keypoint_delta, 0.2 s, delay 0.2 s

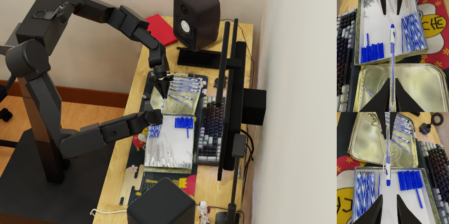R -41 1642 1475, 42 64 64, 90 -40 -18, 21. L -17 1647 1607, 19 71 -68, -90 39 16, 8. Camera 1726, 0 74 68, 100 0 0

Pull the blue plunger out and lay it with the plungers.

R501500503497502500505498499 L500494498508494496494499498
